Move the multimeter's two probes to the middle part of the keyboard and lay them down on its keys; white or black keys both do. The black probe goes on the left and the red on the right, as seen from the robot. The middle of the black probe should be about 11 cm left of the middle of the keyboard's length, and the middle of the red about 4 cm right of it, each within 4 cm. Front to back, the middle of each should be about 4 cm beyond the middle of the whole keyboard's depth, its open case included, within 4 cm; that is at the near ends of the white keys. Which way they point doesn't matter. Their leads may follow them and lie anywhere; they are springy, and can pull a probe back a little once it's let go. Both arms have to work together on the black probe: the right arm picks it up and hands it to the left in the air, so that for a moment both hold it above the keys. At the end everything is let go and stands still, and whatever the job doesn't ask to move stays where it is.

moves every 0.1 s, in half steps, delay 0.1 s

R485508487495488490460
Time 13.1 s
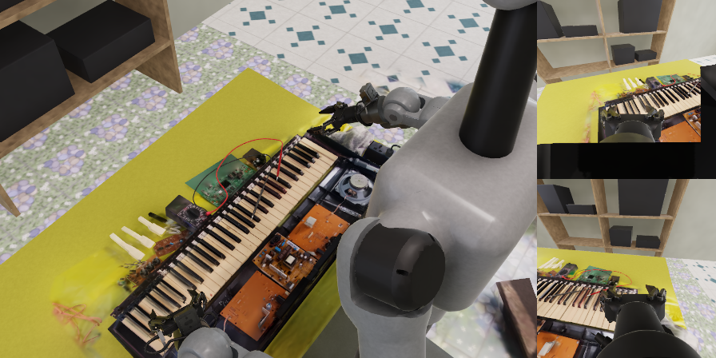C550 R535764526429559540547497588090e660705442 L444766379458559568584499554090e549712282

R472518475490474483460
R464510475492468479460
R467510476494468477460e478450596
R464506473495466480472e473446594
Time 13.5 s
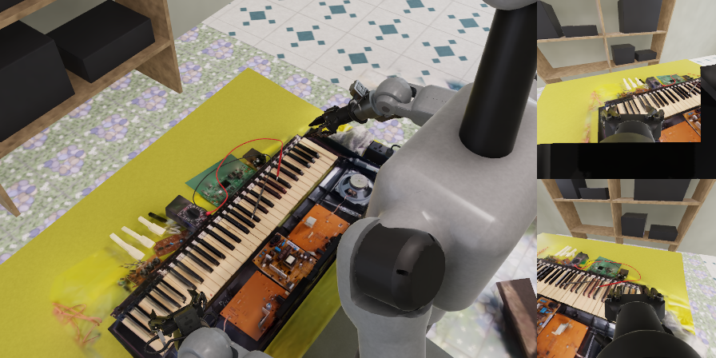C550 R529768518432570521528499596037e657701453 L444766379458559568584499554090e549712282

R472510475498464479484
R472508475500464479500
R468508474499464481500
R464506473501464484500
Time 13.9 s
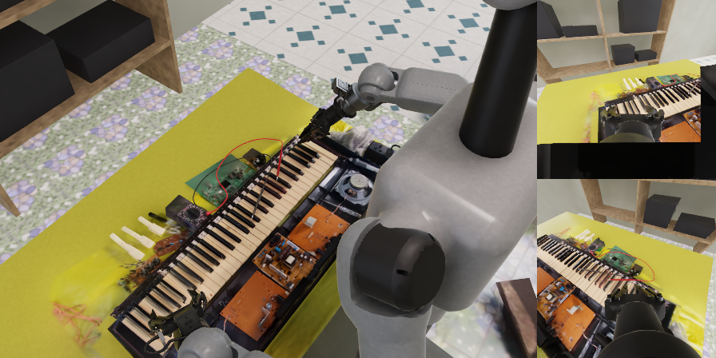C550 R523772510440580501502500600021e649693467 L444766379458559568584499554090e549712282

R466508473503464484500e442468556
R465508471504462487500e441470552
R467508472503462488500
R465508471503462490500
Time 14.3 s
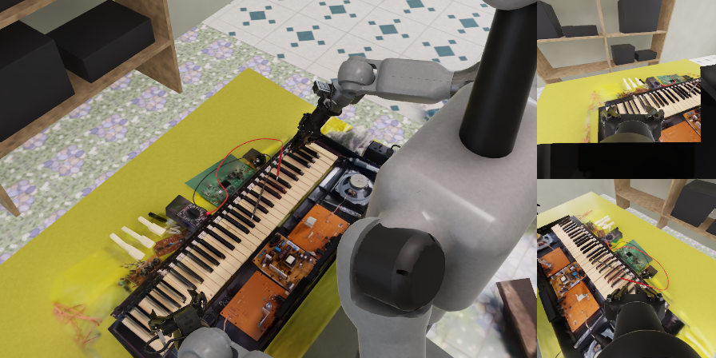C550 R518774504450586488475500597021e638689476 L444766379458559568584499554090e549712282

R462510466503460490500
R462512466504460493500
R461512464504462495500
R463514462504462495500
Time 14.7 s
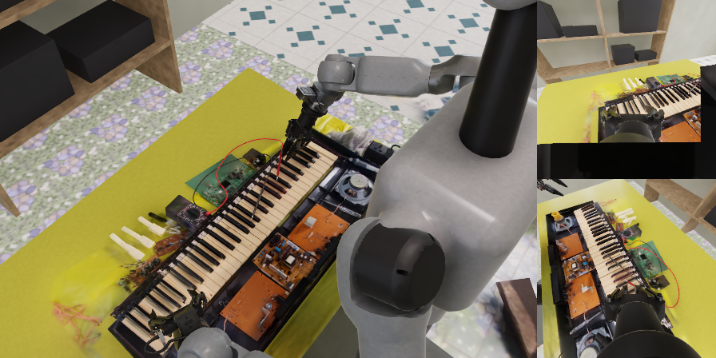C550 R512777496460589477449500586021e625688481 L444766379458559568584499554090e549712282

R461514462503460497500
R461514462503460497500
R463514462501460496500
R461514462501460498500
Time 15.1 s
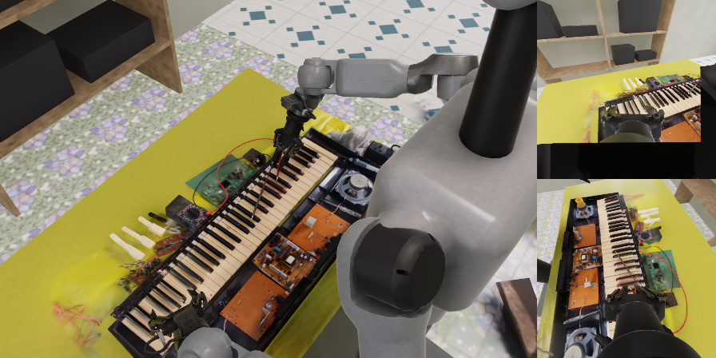C550 R506780488471590468426500567021e612687482 L444766379458559568584499554090e549712282

R463516464502460501500
R476510476502476501500
R479510479501480498500
R483512480501476498500e448486499
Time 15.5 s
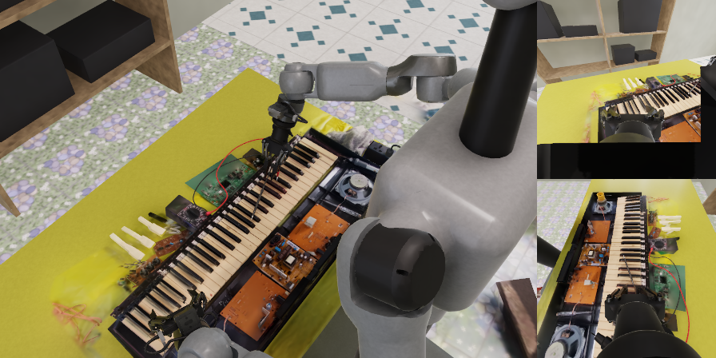C550 R501783483478590463414500551021e600687481 L444766379458559568584499554090e549712282

R476512476500476500500e446484499
R485506487500486500500
R488506490500490500500
R491506489500488500500
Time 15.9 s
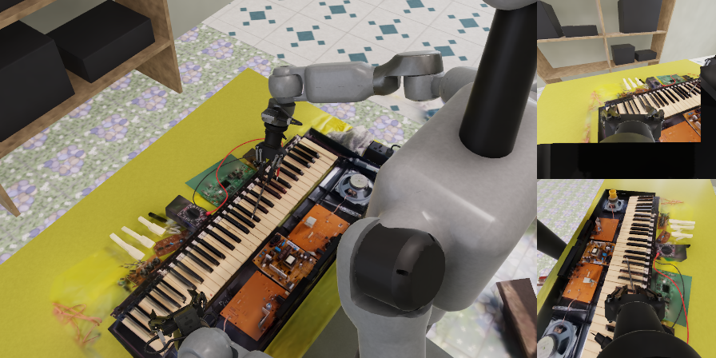C550 R498785480483590461408500540021e593685480 L444766379458559568584499554090e549712282

R489508486501486498500
R489506488501486498500
R489506488500488500500e469486499
R488506490502488501500e473484500
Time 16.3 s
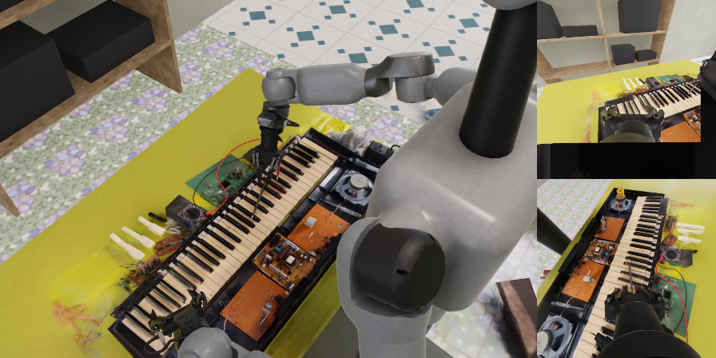C550 R496786477487590459405500531021e588685479 L444766379458559568584499554090e549712282

R493506496502490501500
R492502498
hold
hold
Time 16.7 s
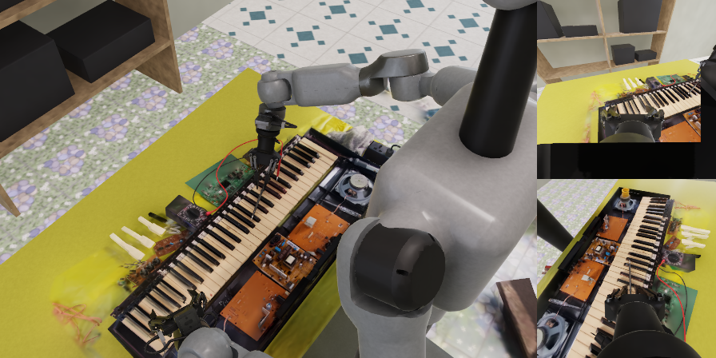C550 R496787477488590459404500527021e585683479 L444766379458559568584499554090e549712282

hold
hold
R500500494
R497502489
R498502487
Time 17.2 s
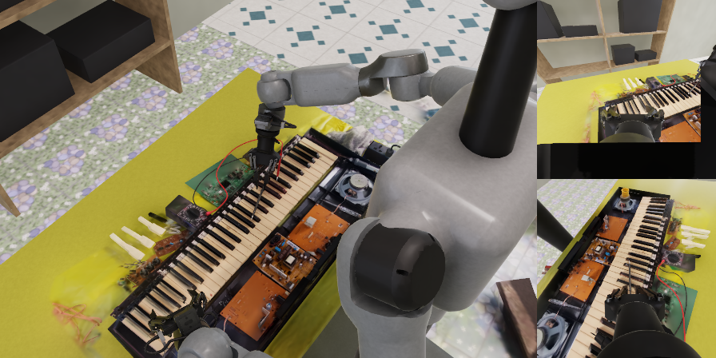C550 R495787476488590459404500527021e585683479 L444766379458559568584499554090e549712282

R500506487
R498506485
R500506487e500490506
R498506487500502500500e498490506
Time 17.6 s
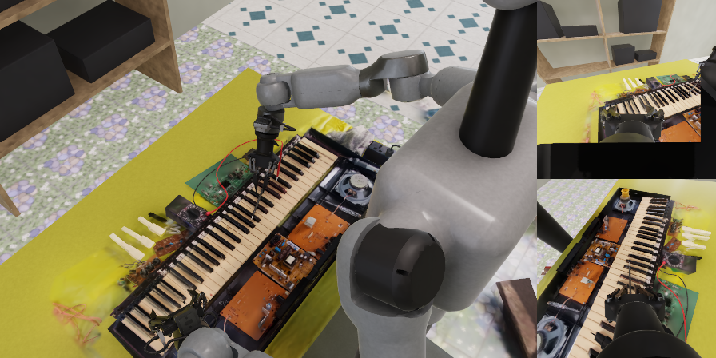C550 R494788473488590459404500527021e585684479 L444766379458559568584499554090e549712282

R500506492
R500506494
R500510494
R500514494
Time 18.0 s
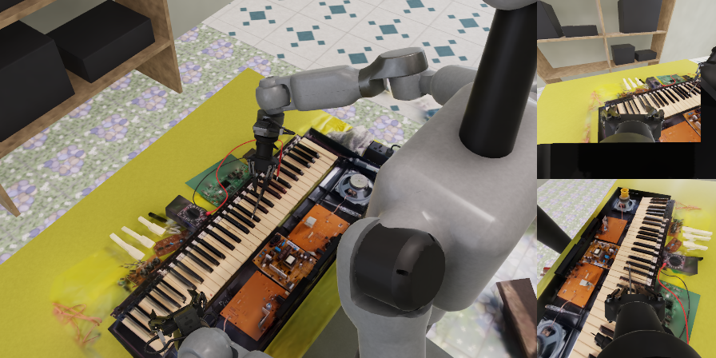C550 R494789472488591459404500528021e585683479 L444766379458559568584499554090e549712282

R500514494
R502514494
R501516496
R502514499e492496500
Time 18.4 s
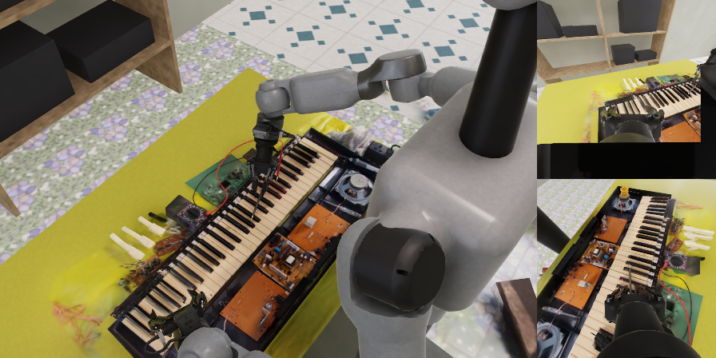C550 R494791471488590459404500528021e584684479 L444766379458559568584499554090e549712282

R501514498e490494499
R499514502
R498508499
hold
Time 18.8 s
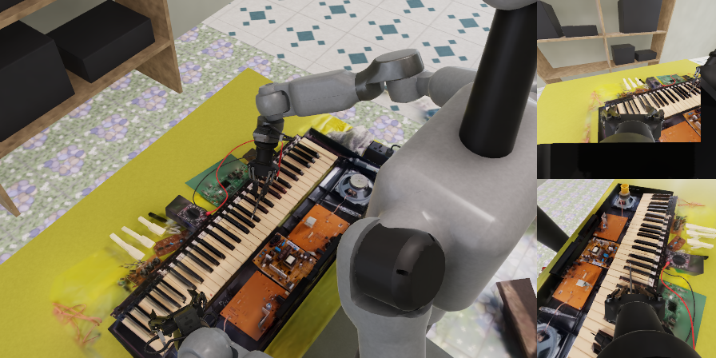C550 R494793471488591459404500528021e583683478 L444766379458559568584499554090e549712282

hold
hold
R502502501500500500479
R502502501500500500479
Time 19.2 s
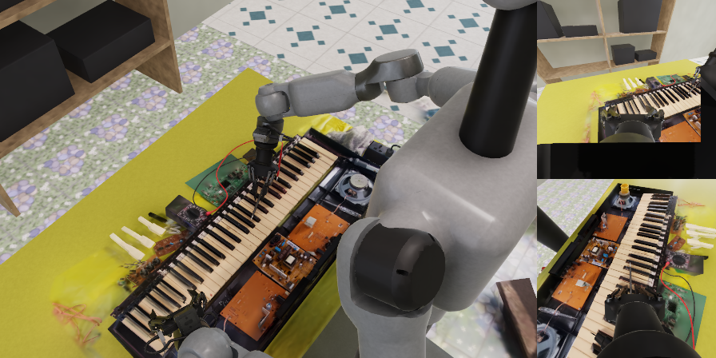C550 R494793471488591459404500528013e582683478 L444766379458559568584499554090e549712282

R500502500500500500487
R500500500500500500494
R500500500500500500494
R500500500500500500494
R500488500 L518498524496514501460
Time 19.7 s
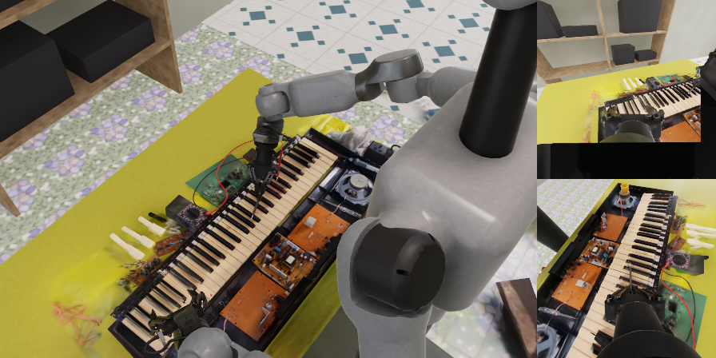C550 R494793471488591459404500528007e583683478 L444766379458559568584499554090e548711282

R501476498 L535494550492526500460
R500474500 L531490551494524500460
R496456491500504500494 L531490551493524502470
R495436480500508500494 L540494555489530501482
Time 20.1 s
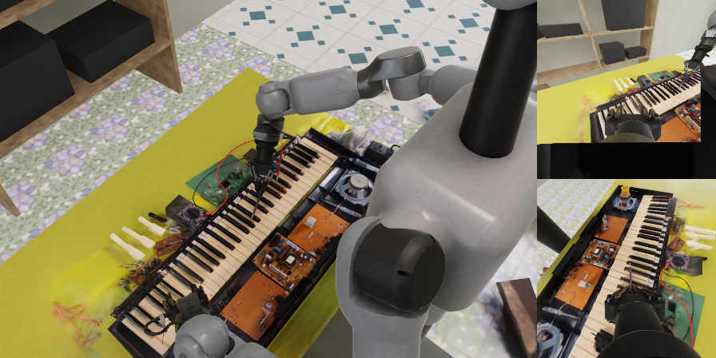C550 R495789470488591460404501530007e585682480 L450766387469564571592501539039e540711280

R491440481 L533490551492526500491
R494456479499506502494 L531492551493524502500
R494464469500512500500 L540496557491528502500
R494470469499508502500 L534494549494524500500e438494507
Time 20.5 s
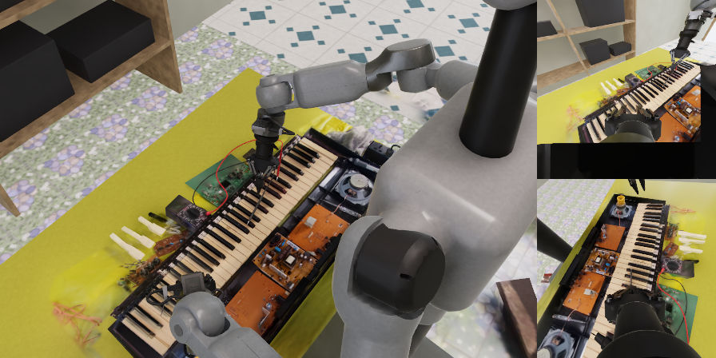C550 R493780465486591461407501536000e590680483 L458765398483568571598503520030e530710280

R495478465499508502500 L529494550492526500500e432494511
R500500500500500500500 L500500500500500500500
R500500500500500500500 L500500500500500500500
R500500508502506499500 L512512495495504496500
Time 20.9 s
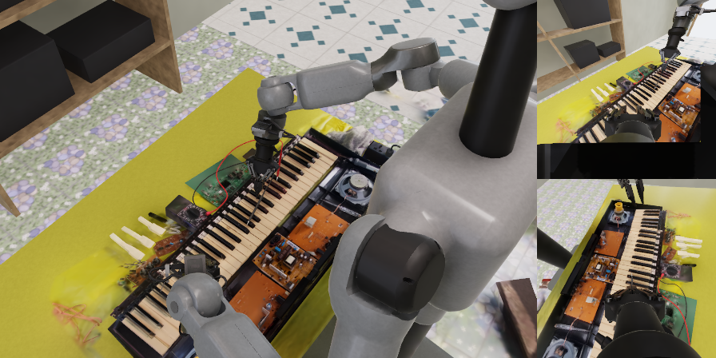C550 R493779463485591461408501538000e592679484 L461765401488570570599503514030e523709281

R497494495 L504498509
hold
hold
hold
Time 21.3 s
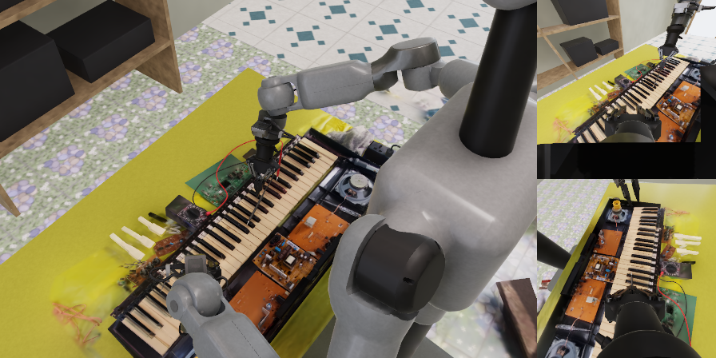C550 R493778462484591462408500539000e592679484 L461765402490571570599503512030e522709281

R503506518500500500519
R507516533500500500519
R507514527500500500516
R507514519500500500505
R506516516
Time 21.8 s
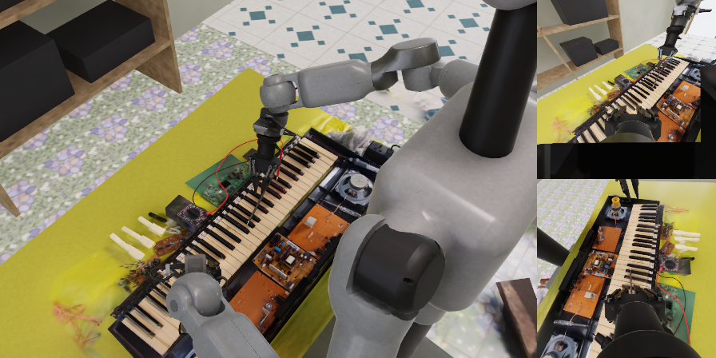C550 R494781467484591461408500538018e592680484 L461765402490571570599503512030e522709281

R506520521
R503512511
R501512504
R499514504
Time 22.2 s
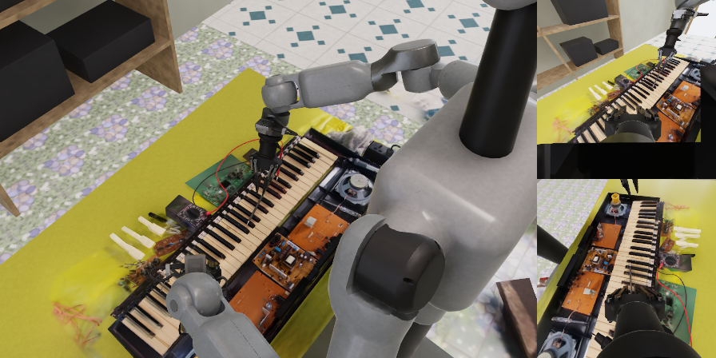C550 R495783469484591461408500539019e592680483 L461765402490571570599503511030e522709281

R501518504
R503518505
R503516503
R501514502
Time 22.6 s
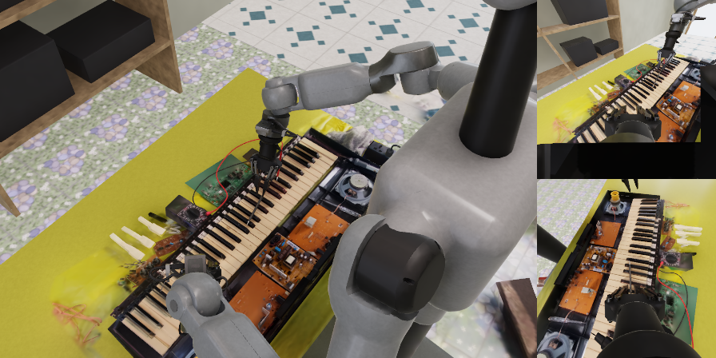C550 R495786471484591461408500539019e591681482 L461765402490571570599503511030e522709281

R500508500
R500504500
hold
hold
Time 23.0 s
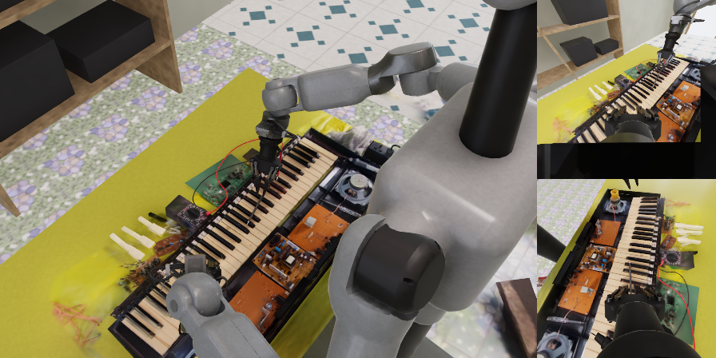C550 R495787471484591461408500539019e590682482 L461765402490571570599503511030e522709281

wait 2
R501508498
R501512498
R501512498498498499500
R501512498
R501514498
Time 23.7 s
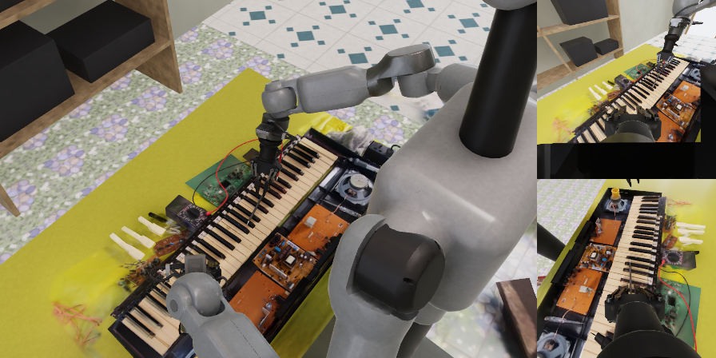C550 R495789471484591461407500538019e589683481 L461765402490571570599503511030e522709281

R499512496
R499512498
R500514500
R502514501
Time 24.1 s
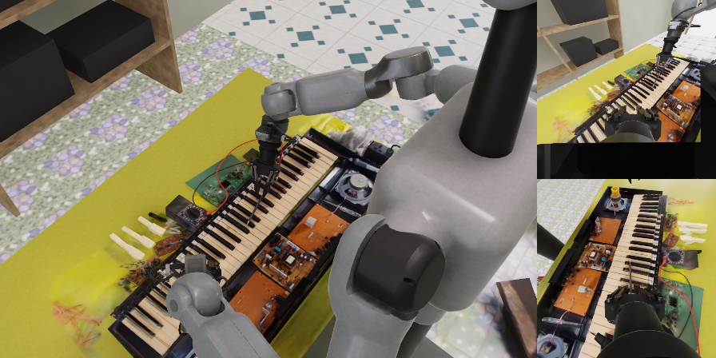C550 R495792470484591461407500538019e588683480 L461765402490571570599503511030e522709281

R501512498
R499512498
R501508498
R502504501
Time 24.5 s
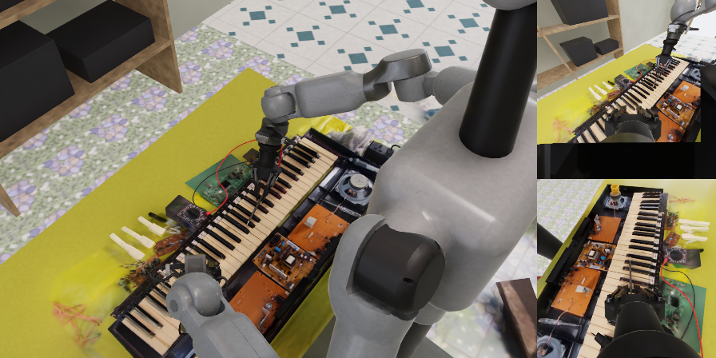C550 R495794470484590461407500538019e587684480 L461765402490571570599503511030e522709281

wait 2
R502504501
R502506501
R502504501500500500481
R502502501500500500481
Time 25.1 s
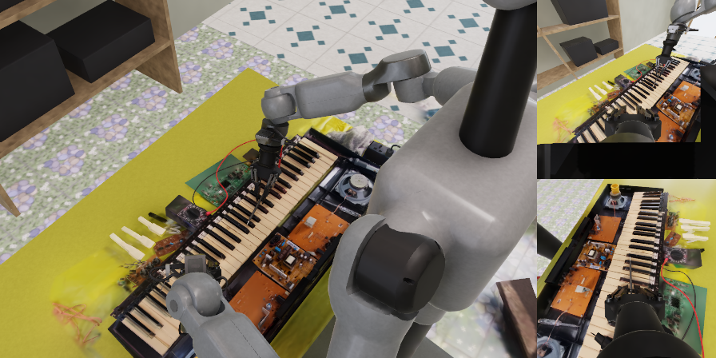C550 R495794470484590460407500538012e587685479 L461765402490571570599503511030e522709281

R500502500500500500489
R499502502500500500494
R499500502500500500494
R502500501500500500494
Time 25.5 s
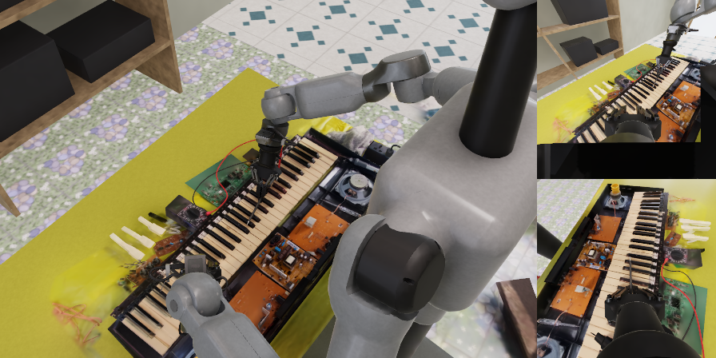C550 R495794470484590460407500538007e587684479 L461765402490571570599503511030e521709282

R502488501 L518498524496512501500
R500474500 L536494548491526502500
R498474499 L528490546495522503500
R495452490499502502494 L526494545494522500500
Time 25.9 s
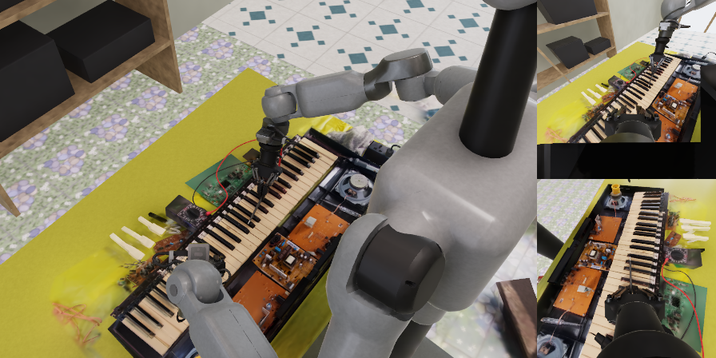C550 R495792470484591461407500538007e589683481 L466763409497573568600505499030e514709285

R495434480499506502494 L539500553490528499500
R492438483 L526494547493522502500
R493450475499504502494 L528498546494522500500
R494456465500508500494 L537504552492528500500
